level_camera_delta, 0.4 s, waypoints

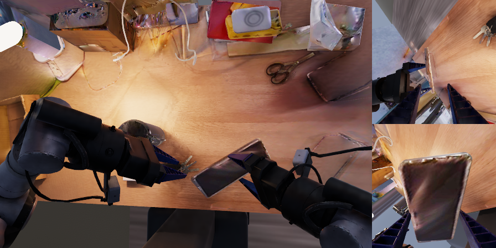R 4 696 -60, -62 71 34, 30 61 -73, 78. L -126 636 -58, 63 71 -31, -49 67 56, 45. Camera 849, -17 98 7, 99 17 0

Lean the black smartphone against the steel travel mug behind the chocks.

R488493501504500504484 L501489504496497499499
